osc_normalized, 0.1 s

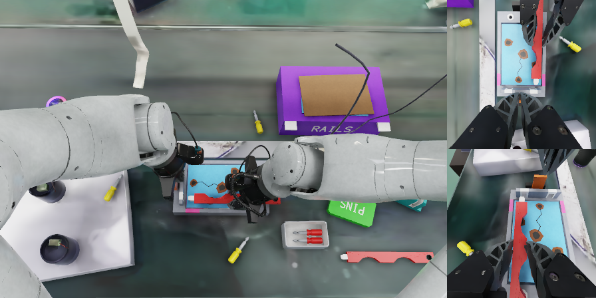R 300 -26 61, -1 50 -87, 100 1 0, 24. L 339 94 111, 0 -17 -99, -100 -2 0, 0. Camera 96 -2 859, 38 0 -92, 1 -100 1

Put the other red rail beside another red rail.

[-0.056, -0.140, 0.021, -0.001, -0.011, 0.007, 0.70, -0.002, -0.008, -0.008, 0.002, 0.007, -0.003, 1.00]
